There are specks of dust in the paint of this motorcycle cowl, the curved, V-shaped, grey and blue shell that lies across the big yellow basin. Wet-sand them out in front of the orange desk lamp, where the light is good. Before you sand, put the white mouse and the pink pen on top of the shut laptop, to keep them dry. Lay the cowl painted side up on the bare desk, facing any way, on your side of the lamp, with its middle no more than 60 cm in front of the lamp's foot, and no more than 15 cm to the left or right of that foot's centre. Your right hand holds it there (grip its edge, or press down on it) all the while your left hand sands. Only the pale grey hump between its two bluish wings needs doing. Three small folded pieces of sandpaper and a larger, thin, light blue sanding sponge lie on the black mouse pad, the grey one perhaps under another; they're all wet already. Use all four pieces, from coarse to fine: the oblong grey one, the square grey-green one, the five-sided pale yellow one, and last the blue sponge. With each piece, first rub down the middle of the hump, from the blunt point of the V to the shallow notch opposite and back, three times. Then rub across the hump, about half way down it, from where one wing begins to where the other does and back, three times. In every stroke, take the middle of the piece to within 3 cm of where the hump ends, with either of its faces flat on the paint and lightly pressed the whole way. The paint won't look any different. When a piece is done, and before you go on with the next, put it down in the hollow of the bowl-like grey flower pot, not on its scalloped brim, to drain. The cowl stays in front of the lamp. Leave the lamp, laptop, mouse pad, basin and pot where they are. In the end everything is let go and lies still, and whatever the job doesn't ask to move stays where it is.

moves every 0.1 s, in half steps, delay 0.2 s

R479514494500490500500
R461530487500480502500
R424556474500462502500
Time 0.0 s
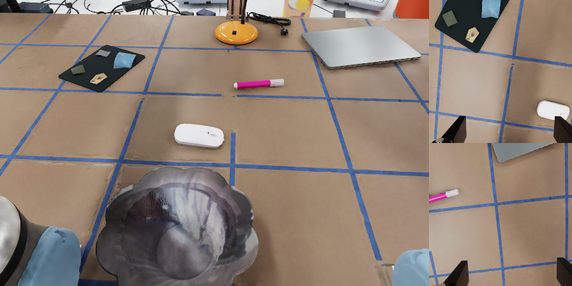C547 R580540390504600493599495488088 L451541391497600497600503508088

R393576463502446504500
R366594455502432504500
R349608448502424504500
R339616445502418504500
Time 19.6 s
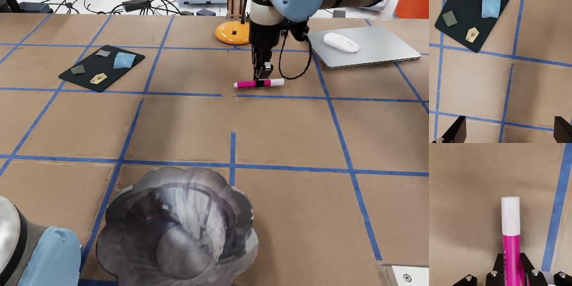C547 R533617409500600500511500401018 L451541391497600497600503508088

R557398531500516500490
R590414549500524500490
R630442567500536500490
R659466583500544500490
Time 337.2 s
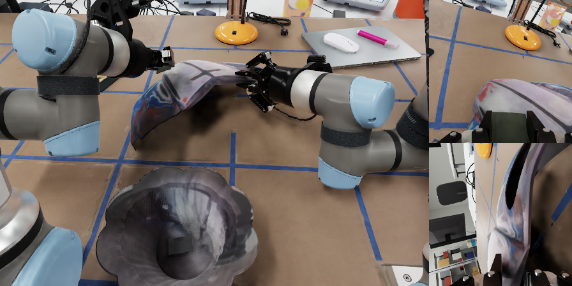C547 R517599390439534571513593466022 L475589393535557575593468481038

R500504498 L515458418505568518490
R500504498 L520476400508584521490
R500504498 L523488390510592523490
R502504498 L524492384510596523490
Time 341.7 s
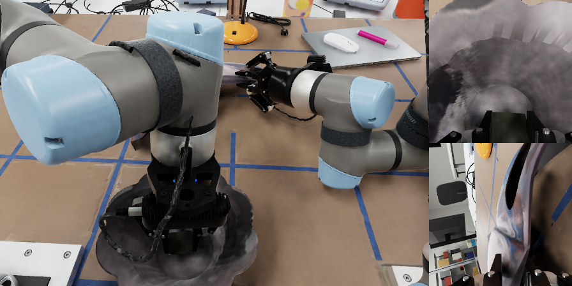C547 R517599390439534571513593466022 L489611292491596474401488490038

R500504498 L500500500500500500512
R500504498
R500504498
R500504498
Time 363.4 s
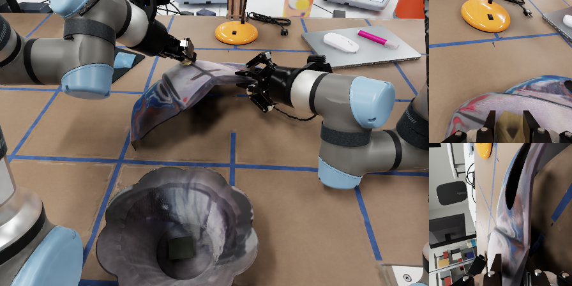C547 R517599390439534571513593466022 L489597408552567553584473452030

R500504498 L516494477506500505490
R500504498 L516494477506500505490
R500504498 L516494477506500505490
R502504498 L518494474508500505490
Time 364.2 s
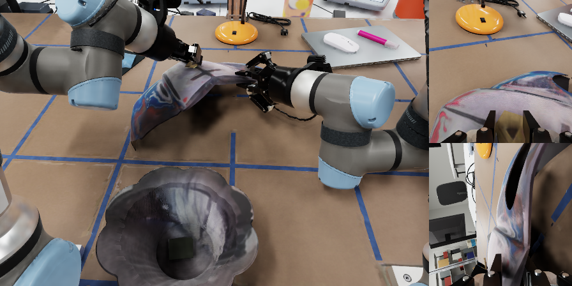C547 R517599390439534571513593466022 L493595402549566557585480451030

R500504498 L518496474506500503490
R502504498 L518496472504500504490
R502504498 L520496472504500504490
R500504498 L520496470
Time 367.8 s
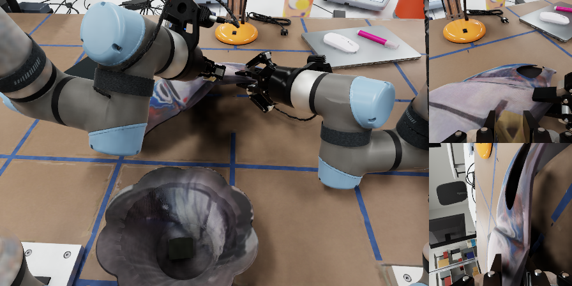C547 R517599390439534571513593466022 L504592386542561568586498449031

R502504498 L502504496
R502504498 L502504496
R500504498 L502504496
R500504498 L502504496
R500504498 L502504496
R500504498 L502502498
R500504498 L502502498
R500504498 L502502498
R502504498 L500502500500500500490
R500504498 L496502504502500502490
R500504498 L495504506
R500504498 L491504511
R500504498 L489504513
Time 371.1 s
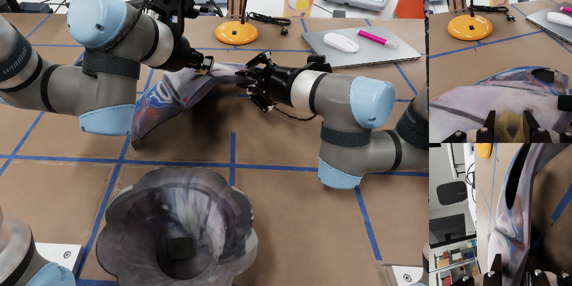C547 R517599390439534571513593466022 L498593393545562564585492448031

R500504498 L491506515
R500504498 L491506515
R500504498 L491508515496500498490
R500504498 L489508513
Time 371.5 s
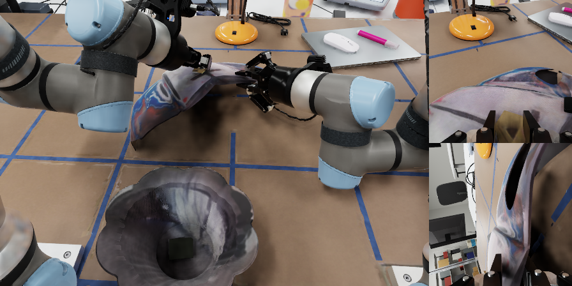C547 R517599390439534571513593466022 L497593395545563564585491448031

R502504498 L489508513
R502504498 L489508513
R500504498 L489508513
R500504498 L487508515496498500490
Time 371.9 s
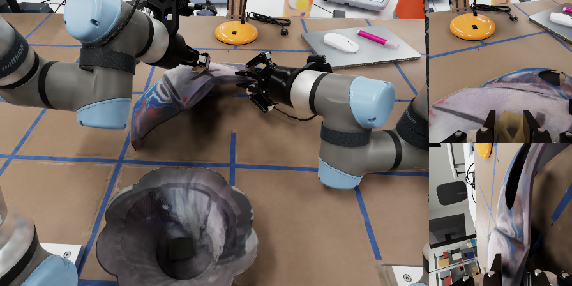C547 R517599390439534571513593466022 L497593397546563563585490448031

R500504498 L487508515
R500504498 L485508517496498498490
R500504498 L486508519
R500504498 L484508521494500497490
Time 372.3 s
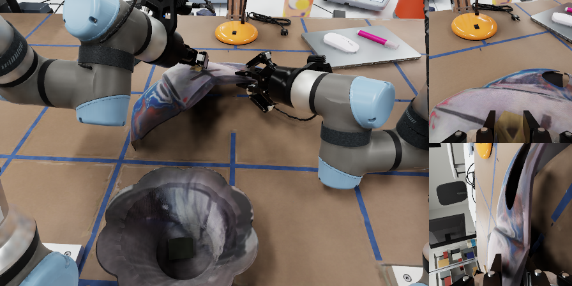C547 R517599390439534571513593466022 L496594398546563563585489449031

R500504498 L482508524494500497490
R500504498 L482508522494500497490
R500504498 L482508524494500497490
R502504498 L482508524494500497490
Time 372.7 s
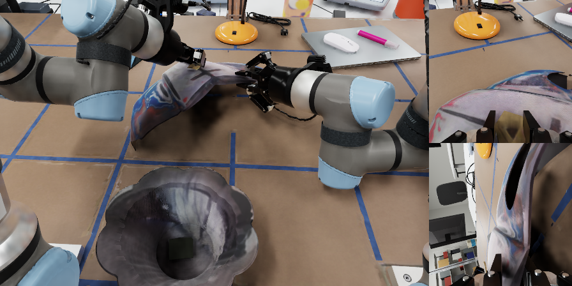C547 R517599390439534571513593466022 L494594400546564562585487449031

R502504498 L480510526494500497490
R500504498 L484508521494500497490
R500504498 L482508524494498497490
R500504498 L482510524494498497490
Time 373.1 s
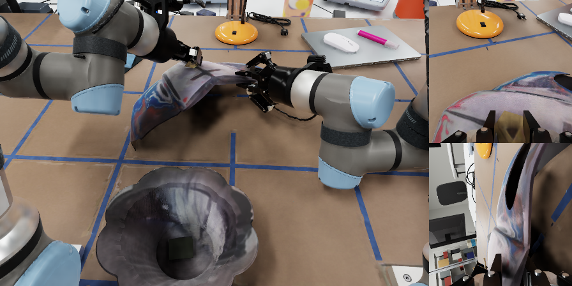C547 R517599390439534571513593466022 L492595403547564560585485449031

R500504498 L482510526494498497490
R500504498 L486508519
R500504498 L486508521494500497490
R500504498 L484510521494500497490
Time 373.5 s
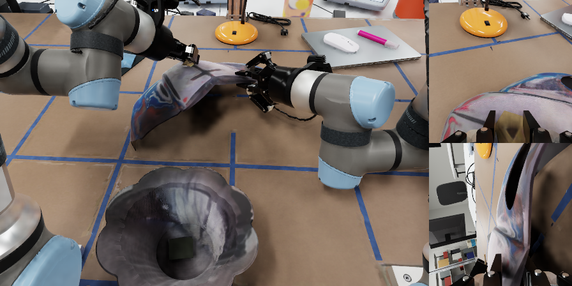C547 R517599390439534571513593466022 L490596406548565559585483450031

R500504498 L484510521494500497490
R502504498 L484510521492500495490
R502504498 L482512524491500493490
R500504498 L486510519491500493490
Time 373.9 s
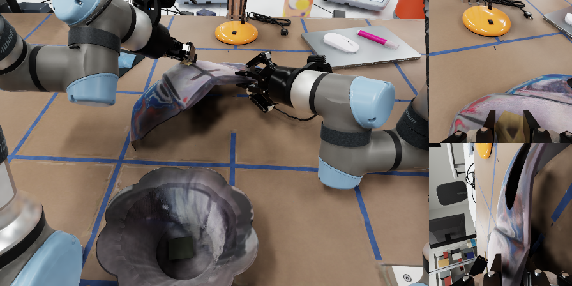C547 R517599390439534571513593466022 L488597408549566557585480451031

R500504498 L484512521489500493490
R500504498 L484512521487500493490
R500504498 L487510517490500495490
R502504498 L486512519489500493490
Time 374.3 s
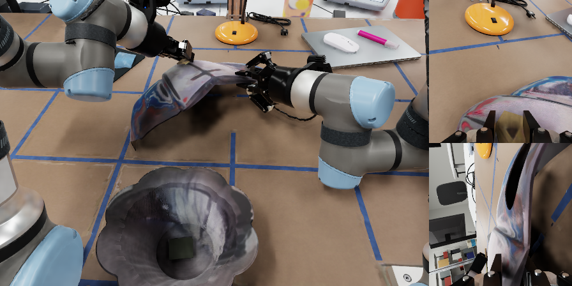C547 R517599390439534571513593466022 L487598411551566555584476451031

R500504498 L486512519487500491490
R500504498 L487510517489500493490
R500504498 L485512517487498491490
R500504498 L485512517487498491490
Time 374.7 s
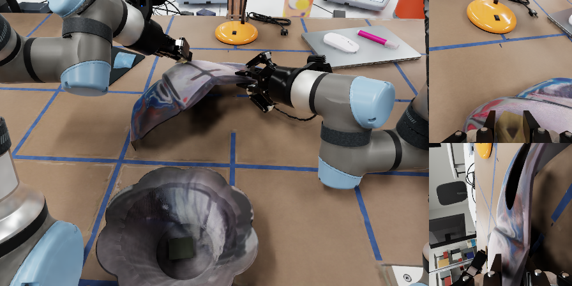C547 R517599390439534571513593466022 L485599413553567552583471452031

R500504498 L489510515489498493490
R500504498 L487512515489500493490
R502504498 L489512515489500493490
R502504498 L489512515487500493490
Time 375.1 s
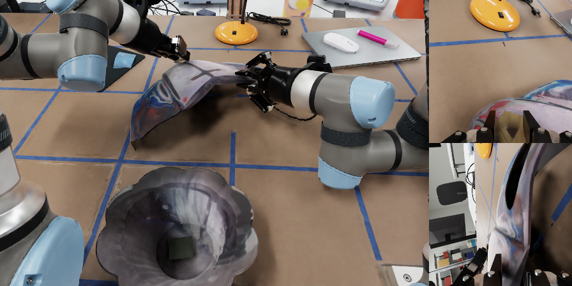C547 R517599390439534571513593466022 L484600415555568549582466454031

R500504498 L491510511489500493490
R500504498 L491508511492500495490
R500504498 L493508509492500495490
R500504498 L493508509492500495490
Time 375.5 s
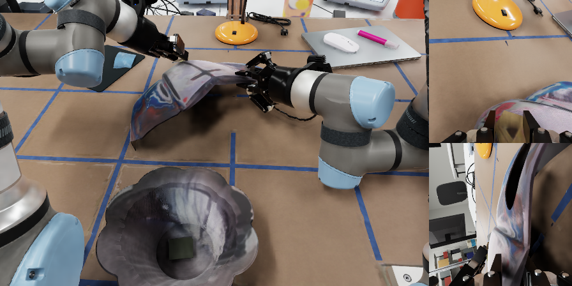C547 R517599390439534571513593466022 L483601416557568546581462456031

R500504498 L493508509492500495490
R500504498 L493508509492500495490
R502504498 L493508509494500495490
R502504498 L493508509494500497490
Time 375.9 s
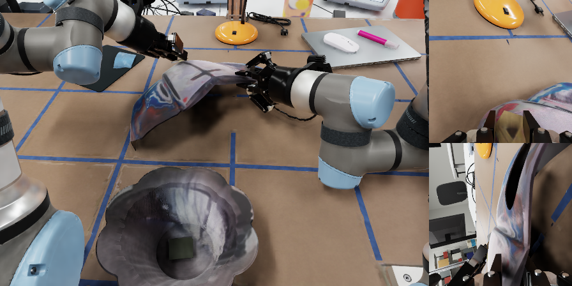C547 R517599390439534571513593466022 L482602417558569543580459457031

R500504498 L493508509496498496490
R500504498 L495506508496498496490
R500504498 L495506506
R500504498 L495506506496500496490
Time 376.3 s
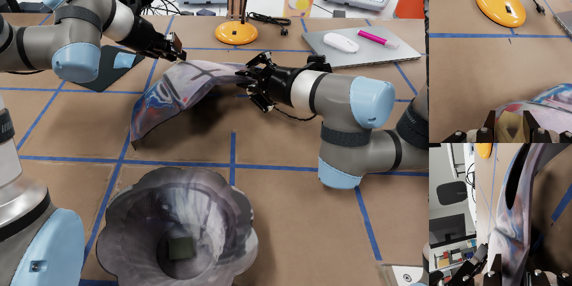C547 R517599390439534571513593466022 L482603418560569542580456458031

R500504498 L495506506
R500504498 L495506506
R500504498 L495506506496500498490
R500504498 L495506506496500496490
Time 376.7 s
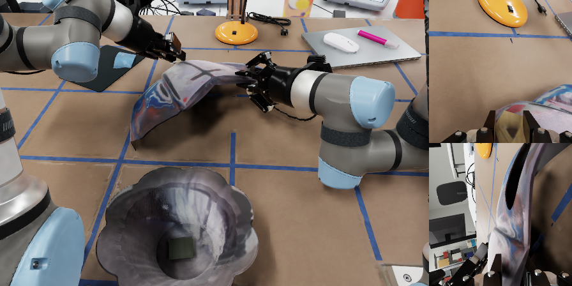C547 R517599390439534571513593466022 L481603419560568541579455459031

R502504498 L495506506496500496490
R502504498 L495508506496500496490
R502504498 L496506504
R500504498 L496504504
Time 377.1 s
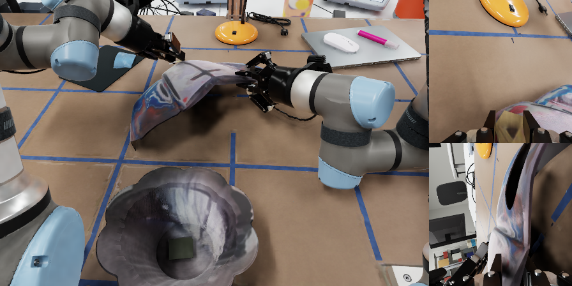C547 R517599390439534571513593466022 L481604419561568540579453460031

R500504498 L498504502
R500504498 L498504502
R500504498
R502504498
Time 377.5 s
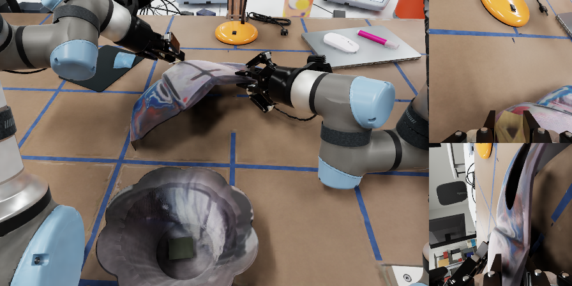C547 R517599390439534571513593466022 L480604420562568539578452460031

R500504498
R500504498
R500504498
R502504498 L498500500
R500504498 L498500498
R500504498
R500504498
R500504498 L500498498496500498490
R500504498 L502494496494500497490
R502504498 L505490490494500497490
R500504498 L509486485
R500504498 L512482481500500500490
R502504498 L514480479504500504490
R502504498 L514484481506500503490
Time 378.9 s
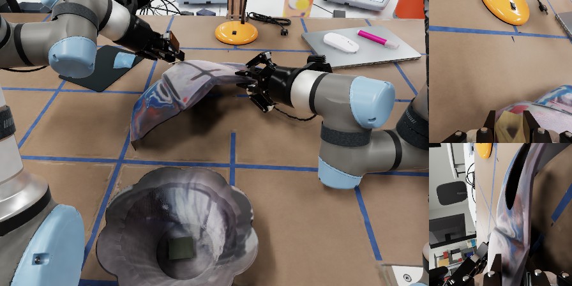C547 R517599390439534571513593466022 L480604419563568537578450461031

R500504498 L514486481509500507490
R500504498 L516488479513500509490
R500504498 L515490483511500507490
R500504498 L516490479513500507490
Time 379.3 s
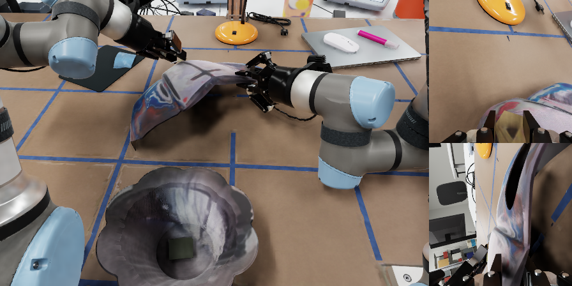C547 R517599390439534571513593466022 L482602417561569539578452460031

R502504498 L518492476513500509490
R500504498 L514494479511500507490
R500504498 L516494477511500507490
R500504498 L518492474511502509490
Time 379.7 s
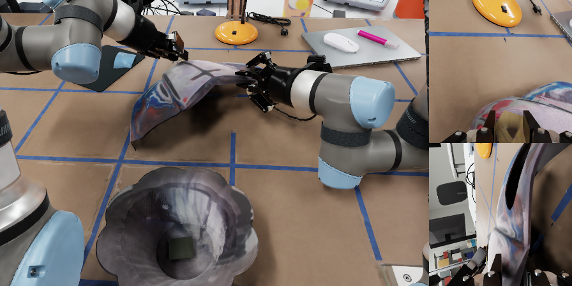C547 R517599390439534571513593466022 L483601415559568543580457458031

R500504498 L518492474513502509490
R500504498 L520490470513502509490
R500504498 L522490470513502511490
R502504498 L522490470513502511490
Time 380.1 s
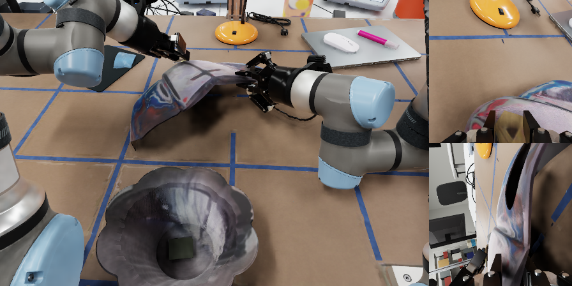C547 R517599390439534571513593466022 L484600414557568545581461457031

R502504498 L523490468513502509490
R500504498 L523490468513500509490
R500504498 L525490466515500511490
R500504498 L525490466513500509490
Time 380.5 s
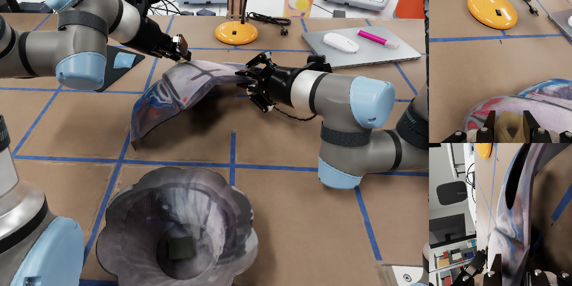C547 R517599390439534571513593466022 L485599412555568548582465455031

R502504498 L523492468511502509490
R500504498 L520492470511502507490
R500504498 L523492466511502507490
R500504498 L527490460513502509490
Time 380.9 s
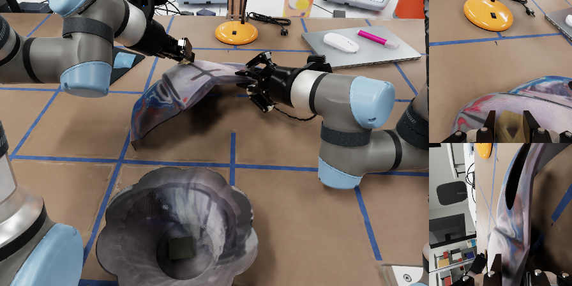C547 R517599390439534571513593466022 L487598409553568551583470453031

R502504498 L527490460511502509490
R500504498 L521494468509500507490
R500504498 L523492466509500507490
R500504498 L523492466508500505490
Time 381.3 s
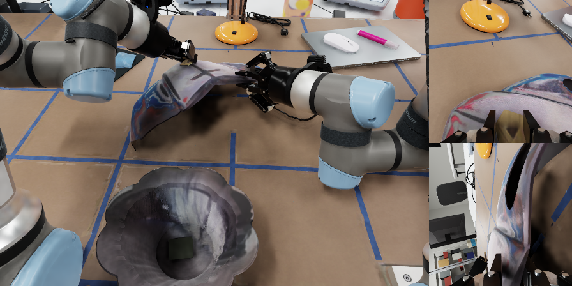C547 R517599390439534571513593466022 L489597407551567554584475452031

R502504498 L521494468508500505490
R500504498 L523492466508502505490
R500504498 L523494466508502505490
R500504498 L521494468506502505490
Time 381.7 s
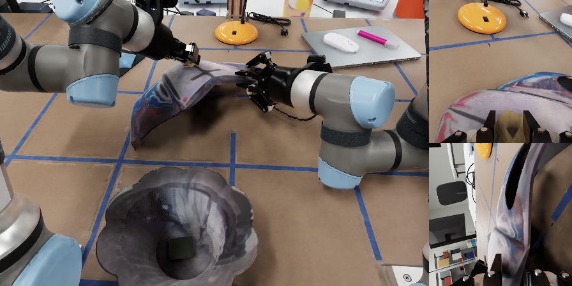C547 R517599390439534571513593466022 L491596404549566557585479451031

R502504498 L519494468506500505490
R500504498 L518496472504500506490
R500504498 L518496472504500504490
R500504498 L518496472
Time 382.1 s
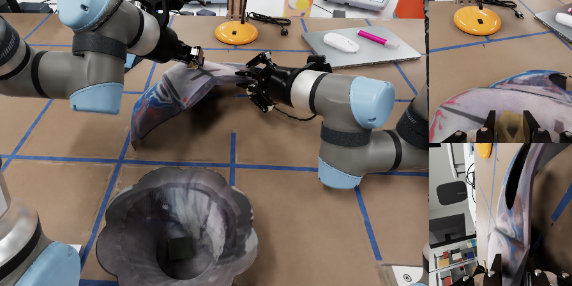C547 R517599390439534571513593466022 L494595401548565559585482450031

R502504498 L520494470504500504490
R500504498 L523494464504500504490
R500504498 L520494470
R500504498 L518494472504502504490
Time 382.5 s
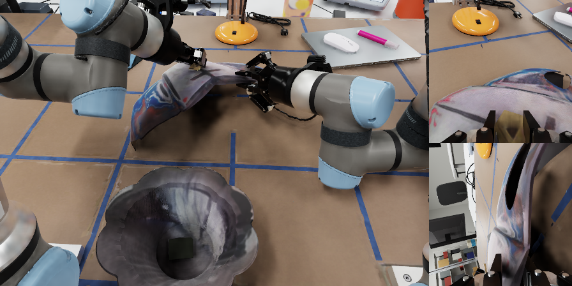C547 R517599390439534571513593466022 L495594398547565560585484450030

R500504498 L518496474
R500504498 L518496472504502504490
R500504498 L518496474
R500504498 L518496474504500504490
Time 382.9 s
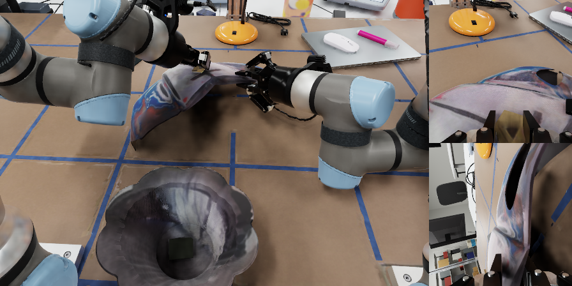C547 R517599390439534571513593466022 L497593395546564561585486450031

R500504498 L516496477504500504490
R500504498 L514496477506500503490
R500504498 L512496479506500503490
R502504498 L510496481506500503490
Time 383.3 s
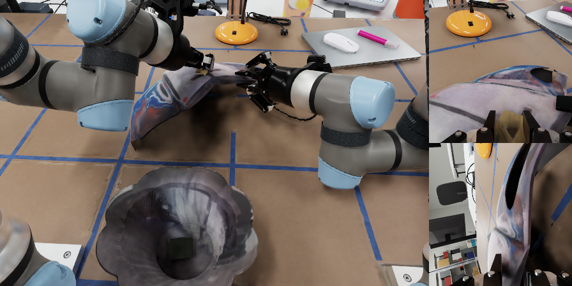C547 R517599390439534571513593466022 L499593393545564562585489449030

R500504498 L511496483506500503490
R500504498 L511498485504500504490
R500504498 L509498485504500504490
R502504498 L509500487
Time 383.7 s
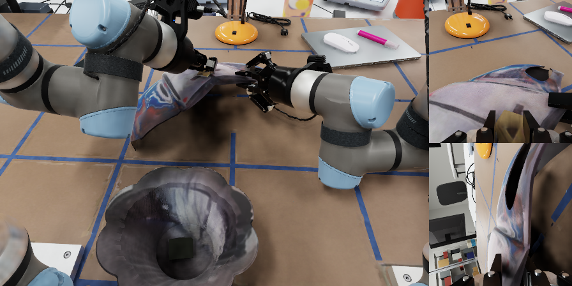C547 R517599390439534571513593466022 L501592390544563564586491449030

R500504498 L509500487504500504490
R500504498 L509502487
R500504498 L509502487
R500504498 L509504487504500502490
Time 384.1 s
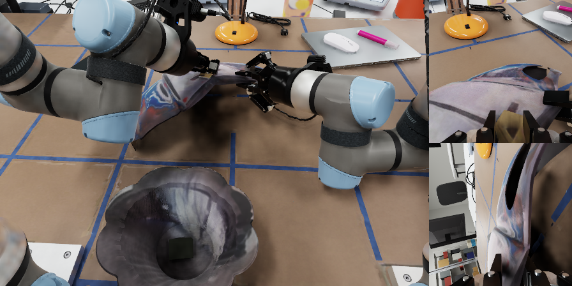C547 R517599390439534571513593466022 L502592389543563565586493449030

R500504498 L509504487
R500504498 L507504487504502502490
R500504498 L507504487
R500504498 L507504487
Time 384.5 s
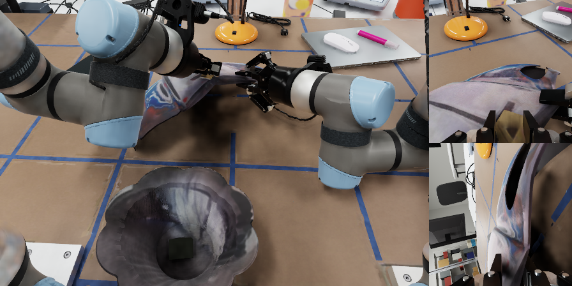C547 R517599390439534571513593466022 L502592388543562566586495449030

R502504498 L507504487502500504490
R500504498 L507504489
R500504498 L507504489
R500504498 L507504489
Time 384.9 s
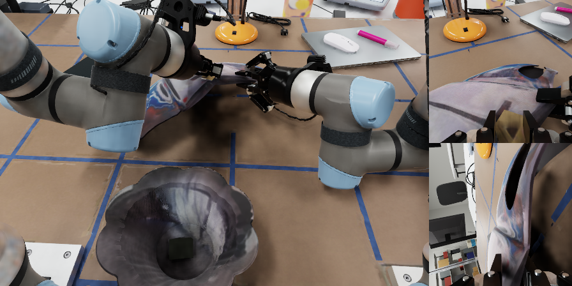C547 R517599390439534571513593466022 L503592387543561567586497449031

R502504498 L505504490
R500504498 L505504492
R500504498 L503504492
R500504498 L503504494
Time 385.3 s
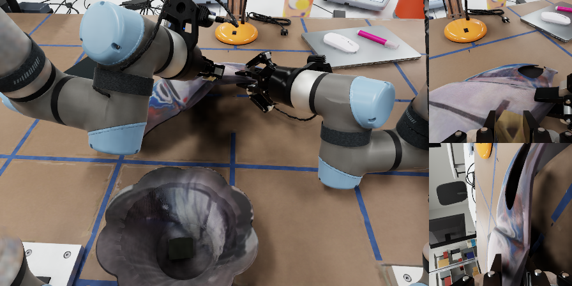C547 R517599390439534571513593466022 L503592386542561568586498449031

R500504498 L503504494
R500504498 L501504494
R500504498 L502504496
R500504498 L502504496
R500504498 L502502496
R500504498 L502502496
R500504498 L502502496
R500504498 L502502496
R500504498 L502502496
R500504498 L500502500502502502490
R500504498 L498502502
R500504498 L495502506
R500504498 L493502509502502502490
R500504498 L491502511
R500504498 L489502513
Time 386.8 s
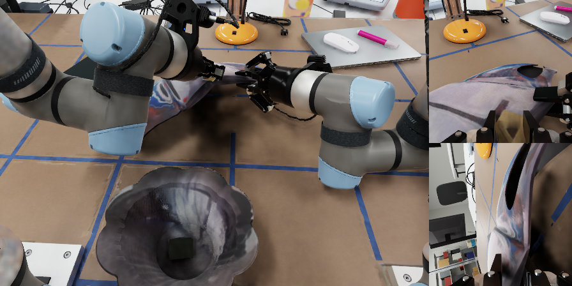C547 R517599390439534571513593466022 L503592386542560568586499448031

R500504498 L489502515498500500490
R500504498 L489502515
R500504498 L489502515496500498490
R500504498 L487502515494498497490
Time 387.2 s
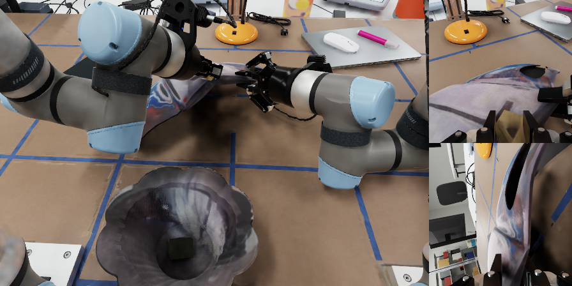C547 R517599390439534571513593466022 L503592388542560568585499448031

R500504498 L487502515494498497490
R500504498 L487502515494498497490
R500504498 L487502515494498497490
R500504498 L485502517494498495490
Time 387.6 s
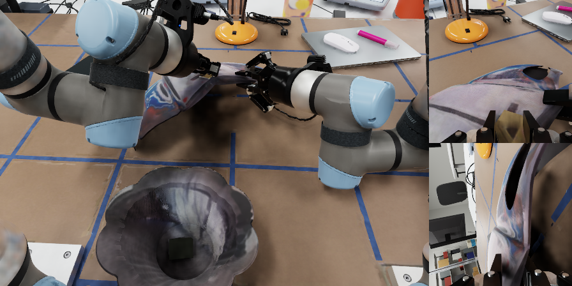C547 R517599390439534571513593466022 L502592389543561567585498448031

R502504498 L485502517494500497490
R500504498 L487502517494500497490
R500504498 L486502519494500497490
R500504498 L486502519494500497490
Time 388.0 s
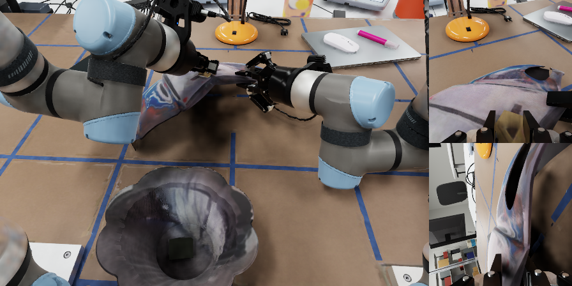C547 R517599390439534571513593466022 L501592390543562566585495448031

R502504498 L487502515
R500504498 L487504515
R500504498 L489504513498498498490
R500504498 L489504513
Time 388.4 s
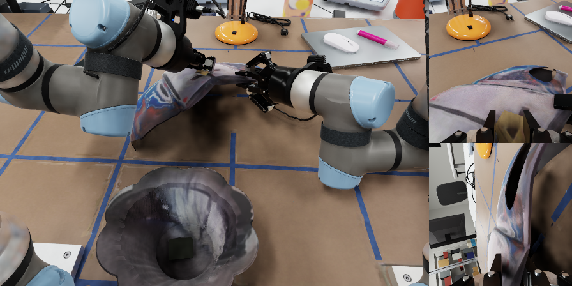C547 R517599390439534571513593466022 L499592392544563564585493448031

R502504498 L489504513
R500504498 L489504513498500498490
R500504498 L489504513
R500504498 L489504515
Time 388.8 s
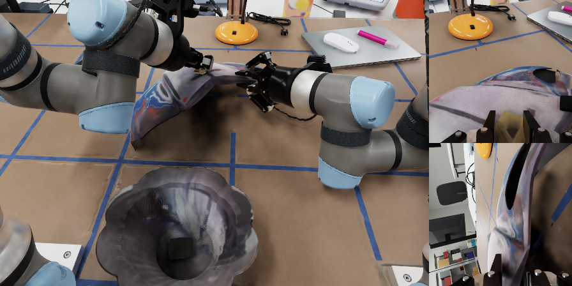C547 R517599390439534571513593466022 L498593394544563564585492449031

R502504498 L489504515498500498490
R500504498 L491504513
R500504498 L491504513
R500504498 L491504513498500498490
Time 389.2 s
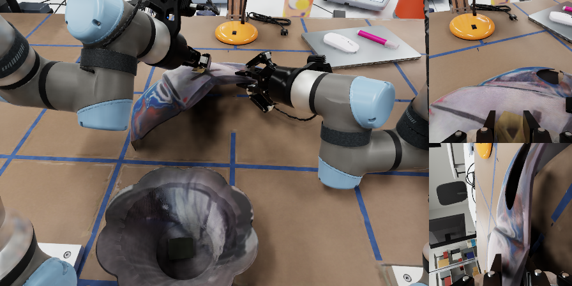C547 R517599390439534571513593466022 L497593395545563563585491448031

R500504498 L491504513
R500504498 L489504513496500498490
R500504498 L489504515
R500504498 L489504515
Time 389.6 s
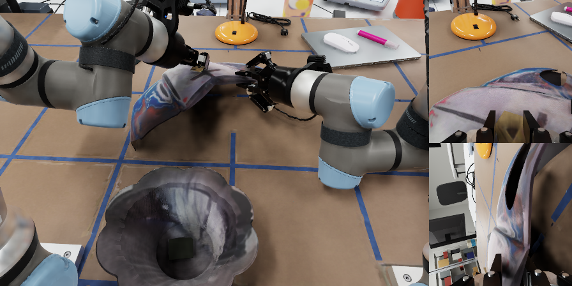C547 R517599390439534571513593466022 L496593397545563563585490448031

R500504498 L487504517496498498490
R502504498 L485504517
R500504498 L486506521496498496490
R500504498 L484506523494500497490
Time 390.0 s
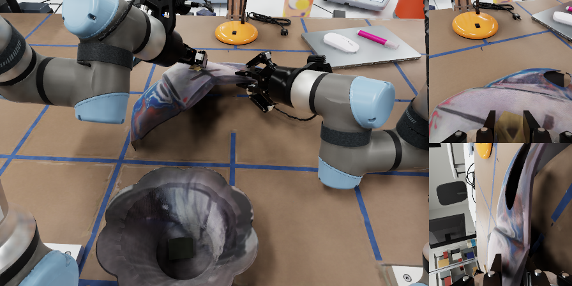C547 R517599390439534571513593466022 L495594399546564562585489449031

R500504498 L484506521494500497490
R500504498 L484508523494500497490
R500504498 L482508524496500496490
R500504498 L482510526496500496490
